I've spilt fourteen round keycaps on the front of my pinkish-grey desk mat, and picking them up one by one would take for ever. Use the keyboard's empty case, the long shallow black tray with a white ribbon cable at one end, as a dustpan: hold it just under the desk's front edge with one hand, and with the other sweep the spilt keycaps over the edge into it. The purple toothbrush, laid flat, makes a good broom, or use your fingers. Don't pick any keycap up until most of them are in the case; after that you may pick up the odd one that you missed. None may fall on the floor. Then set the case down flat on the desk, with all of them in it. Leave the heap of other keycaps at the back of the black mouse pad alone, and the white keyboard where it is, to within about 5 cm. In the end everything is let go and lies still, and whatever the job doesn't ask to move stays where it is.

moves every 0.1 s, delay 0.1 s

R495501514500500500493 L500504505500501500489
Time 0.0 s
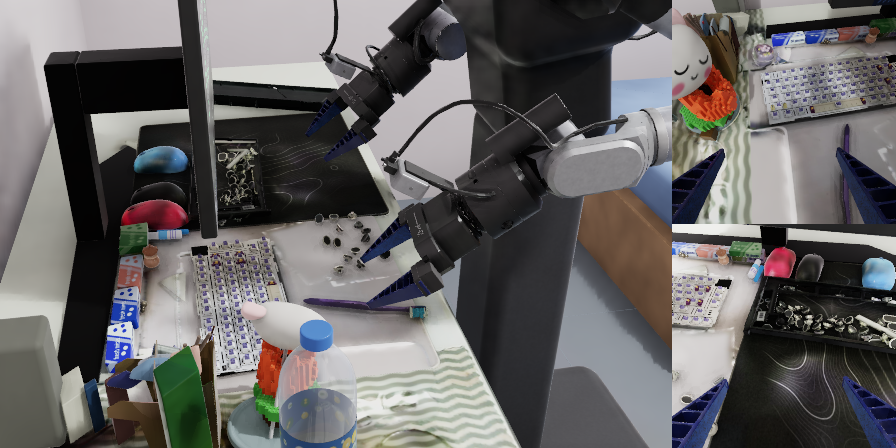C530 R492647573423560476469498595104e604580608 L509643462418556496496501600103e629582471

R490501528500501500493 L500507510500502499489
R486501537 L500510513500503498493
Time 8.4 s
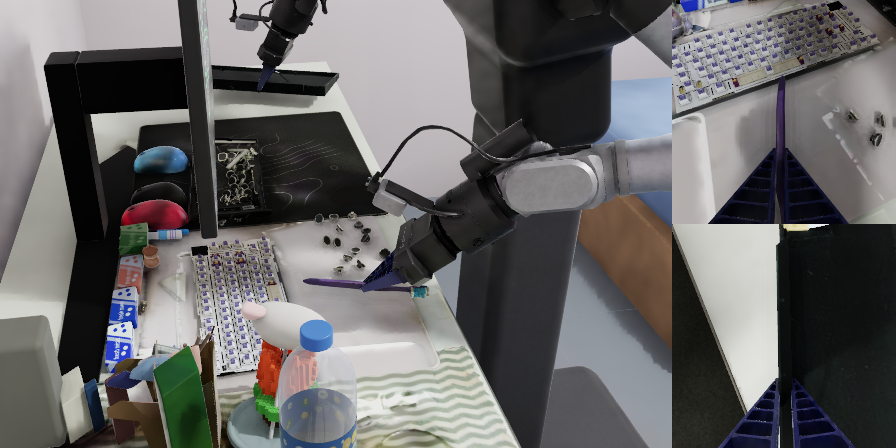C530 R459659682450586509517499599012e524546645 L509662487424563517521500598009e619590457

R530501495499490499490 L490500511500510501493
R528501493499489500490 L491501512500510501493
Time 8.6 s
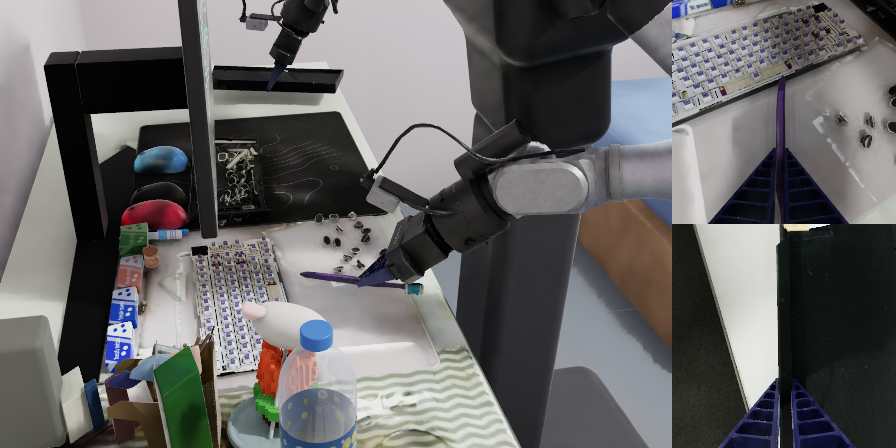C530 R466660681451587505508499600012e528545647 L507661490426563522528499596009e616592453

R532500491500486500490 L490502514500512500493
R530501494500489499490 L491501512499510500493
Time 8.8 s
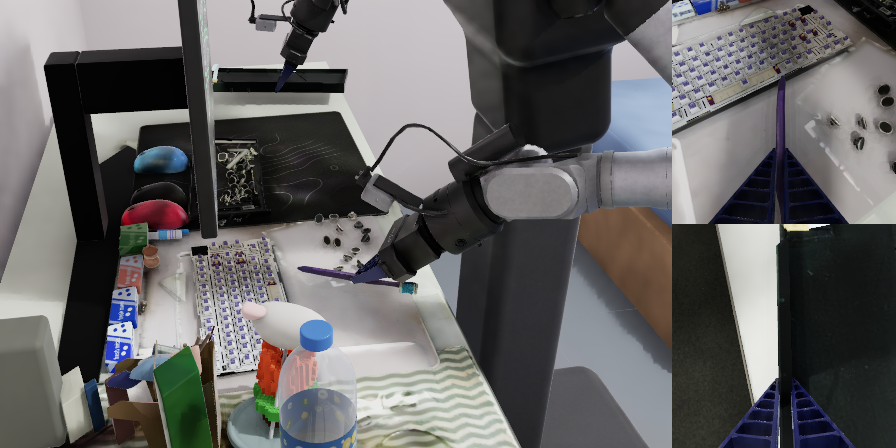C530 R472660680450587500498498600012e531544648 L506661493428563529536499593009e612593448

R528500493499489500490 L491501511499511500493
R531499492499486500490 L491502514500512500493
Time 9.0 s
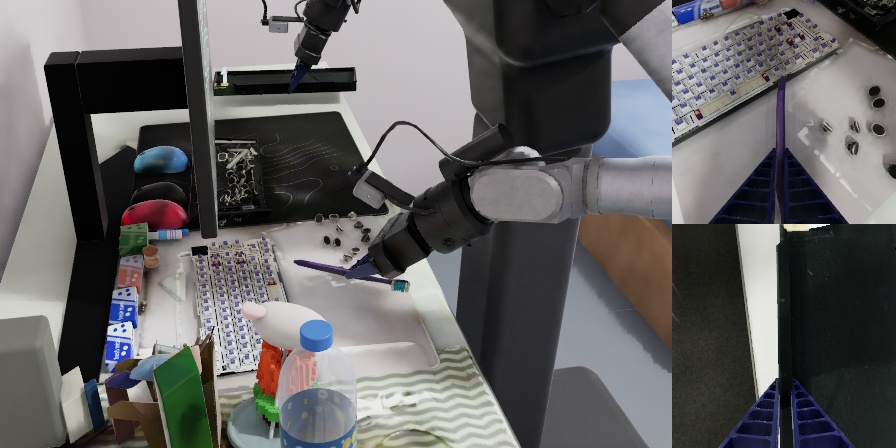C530 R477659678450586496489499599012e534542649 L504661496430563534543498590009e607594443

R530501495499489499490 L490501509499510501493
R528500493499489500490 L491501512499510500493
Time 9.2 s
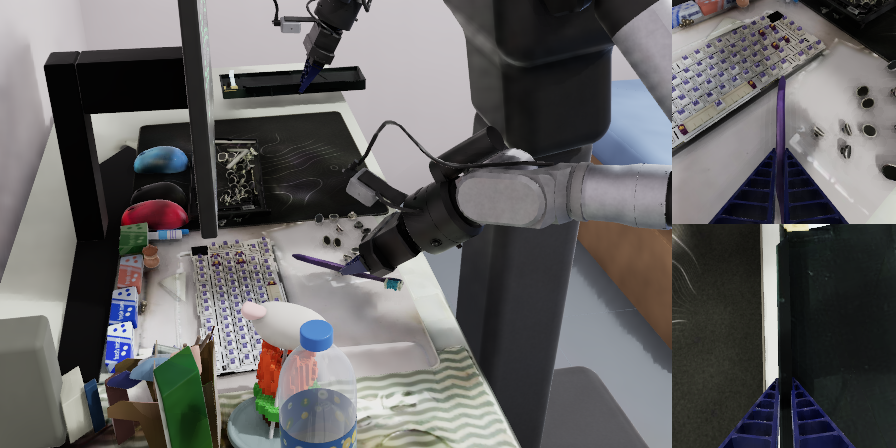C530 R484660677451587491480499598012e536542650 L502662498433563539550499587009e601594438

R531499490500486501490 L489501514499513500493
R528500492500489499490 L490501511499510501493
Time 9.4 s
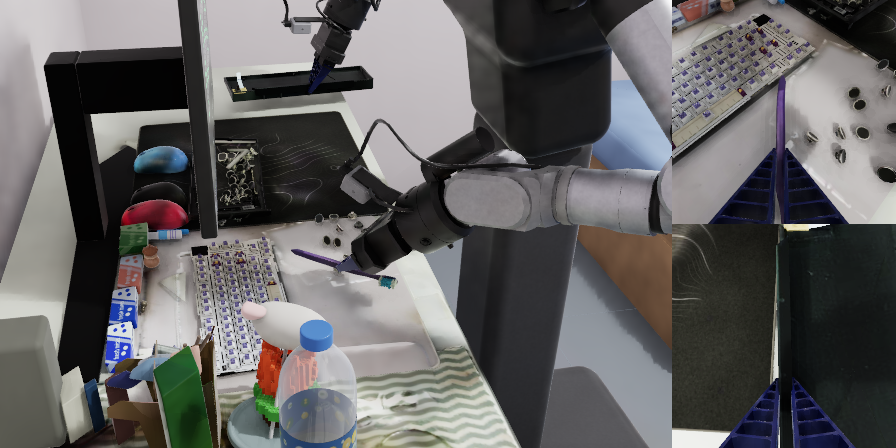C530 R490659676451586486470498595012e538541650 L501662501437563545557499582009e596594435

R527501489499489499490 L490501510499510501493
R528499486499485500490 L491502515500513500493
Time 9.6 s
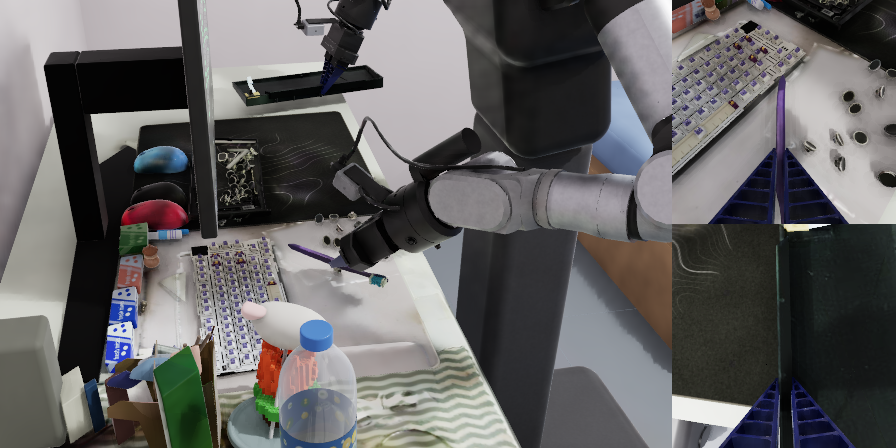C530 R495659674453586482462499592012e540540650 L499662504440563549563499578009e589594431

R526501489499489500490 L489500509499510501493
R524500487500489500490 L490501510499510500493
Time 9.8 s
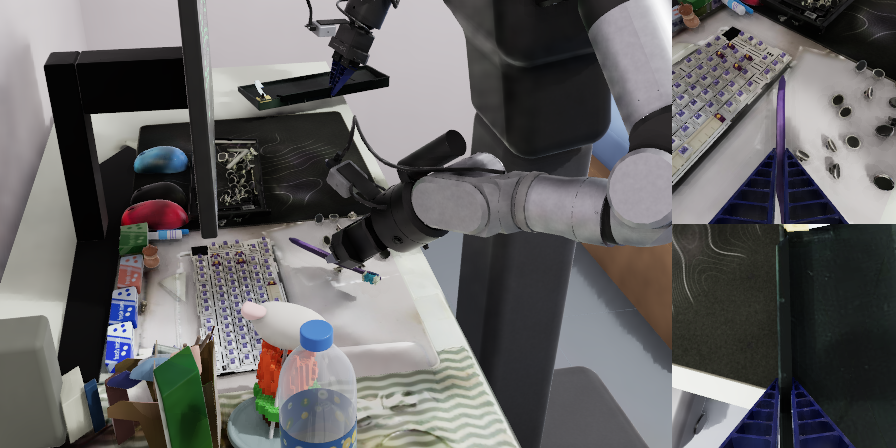C530 R501660672455587478454499589012e541540651 L497662506444562554569500572009e582593428

R528500482500486500490 L490502514499512500493
R524500484499490499490 L488500509499509501493
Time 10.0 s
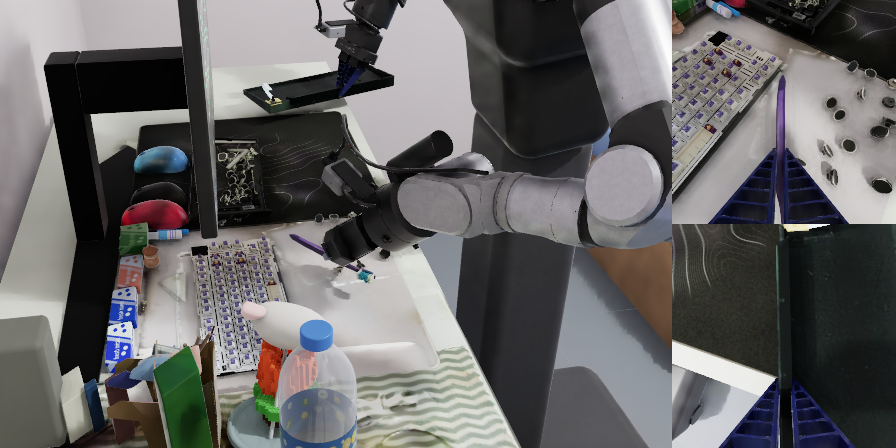C530 R506660668458587474444498583012e542539651 L495662510449563559575499566009e575592426

R522500484499490500490 L491502509500509501493
R524499479499486500490 L490503511499512501493
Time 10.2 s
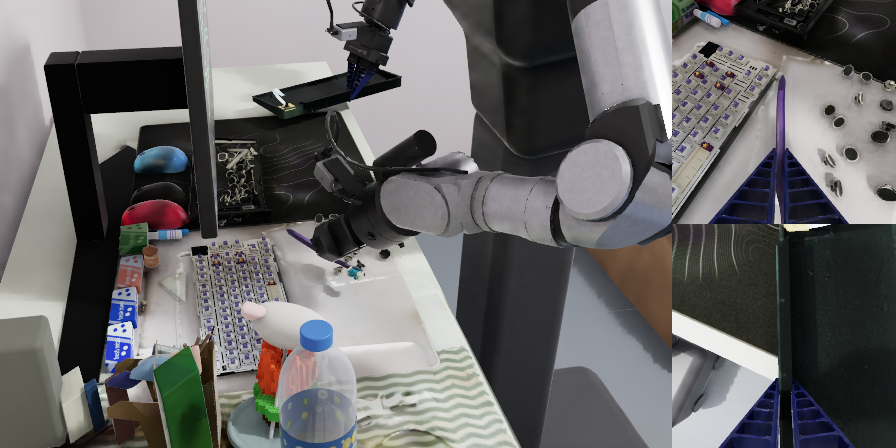C530 R510660666460587471438498579012e542538651 L494662512453562562579499561009e568591425

R524500481498489499490 L489502508499510501493
R521499480499489500490 L491505505499507501493
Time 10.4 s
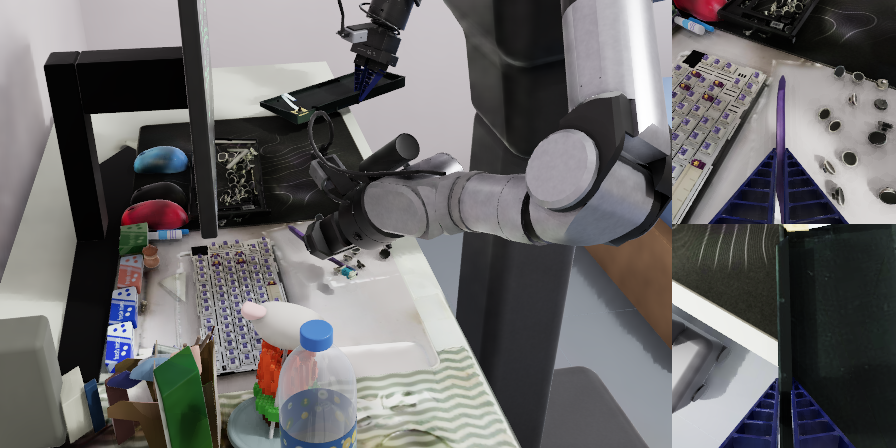C530 R515660662463587467432499573012e543537651 L492662515457562566584499555009e561589424

R525500476499486500490 L495512504499505500493
R522500477499489499490 L495510504499504500493
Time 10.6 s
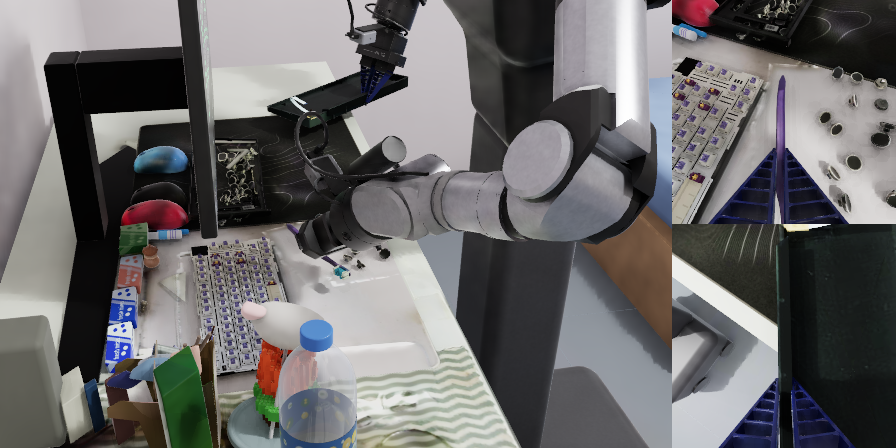C530 R520660657467587463424498565012e543536651 L492664515460562567586500552009e557588424

R520500476499489500490 L497511502
R521499472499486500490 L498513500
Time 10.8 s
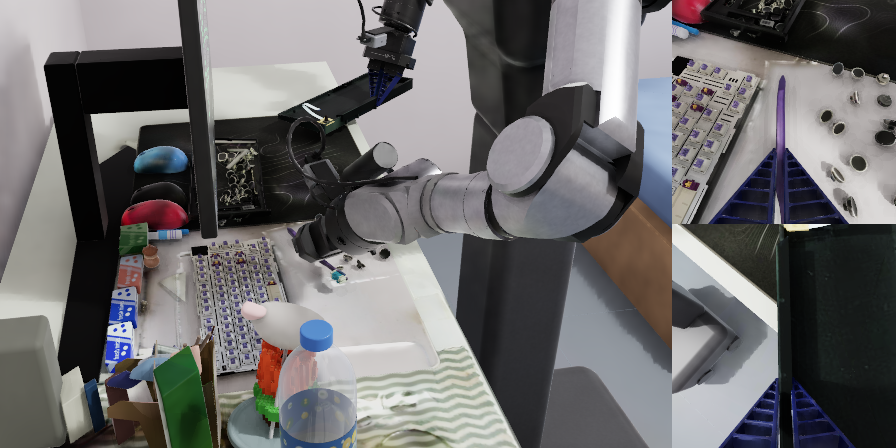C530 R524660654470587461419498559012e543535651 L491666516461562568587500550009e554588425

R520500474498489499490 L500513499
R518499474499489500490 L499506500
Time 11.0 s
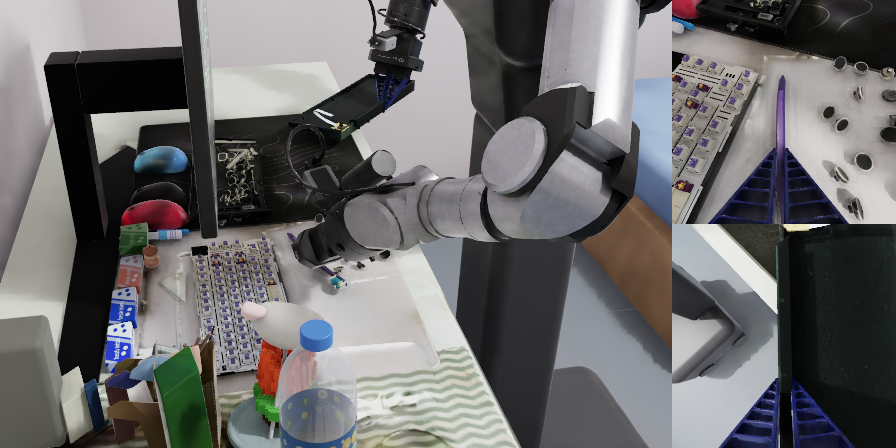C530 R528660648474587458414499551012e543534651 L492669516461563568587500550009e554588425

R520499471500486500490 L498501500
R519499471499489499490 L498500500
